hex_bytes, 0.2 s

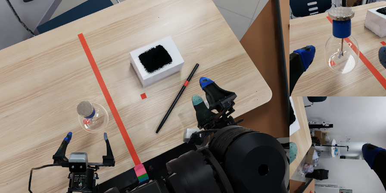R 133 606 209, -48 8 87, -1 -100 9, 94. L -165 743 117, 1 13 99, 100 3 -1, 94. Camera 872, 0 95 30, 100 0 0

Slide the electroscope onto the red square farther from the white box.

80080080080080080000084A7F887489A79C7E7000
